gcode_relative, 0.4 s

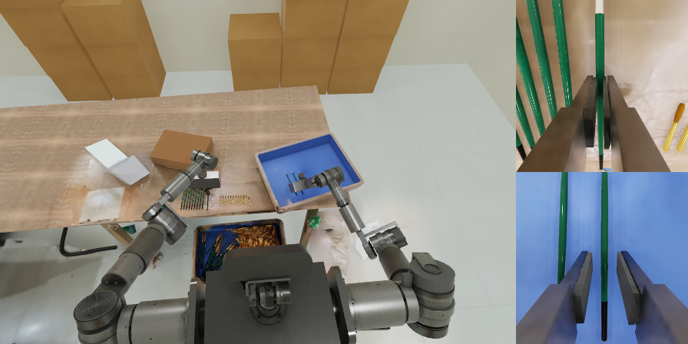R 646 -222 23, 49 12 -86, 25 -97 0, 17. L 650 243 13, 0 0 -100, -4 -100 0, 4. Camera -116 14 1256, 57 -2 -82, -8 -100 -3

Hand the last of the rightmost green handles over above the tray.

T1 G91 G1 X-2.5 Y0.1 Z8.8 A0.0 B0.2 C0.0 S30.1
T2 G91 G1 X-1.2 Y-1.2 Z10.6 A-0.5 B0.1 C0.3 S0.0
